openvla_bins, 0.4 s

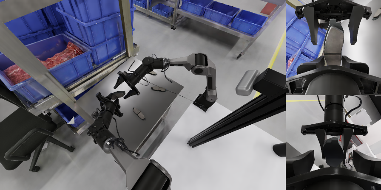R -113 -14 626, -67 72 -19, -58 -67 -46, 70. L -153 15 631, 6 -59 80, 58 67 45, 38. Camera 766, 0 -52 -86

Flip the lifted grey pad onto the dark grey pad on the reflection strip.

126 130 128 128 128 128 87 128 128 128 128 128 128 0
